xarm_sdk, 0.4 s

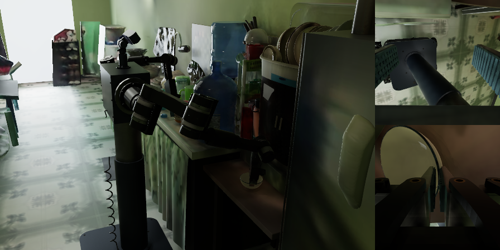R 525 -375 52, 24 45 -86, -44 -74 -51, 4. L 311 142 273, -1 -48 -88, 1 -88 48, 83. Camera -332 -1656 908, 35 87 -34, 93 -37 0
right.set_servo_cartesian([524.8, -375.2, 52.1, -149.3, 1.3, -29.9])
right.set_gripper_position(40)
left.set_servo_cartesian([311.4, 141.9, 272.6, 151.5, 0.8, 0.1])
left.set_gripper_position(840)

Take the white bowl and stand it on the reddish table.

right.set_servo_cartesian([524.8, -375.8, 51.4, -149.6, 1.1, -29.9])
right.set_gripper_position(177)
left.set_servo_cartesian([311.1, 141.6, 272.5, 151.5, 0.8, 0.1])
left.set_gripper_position(850)
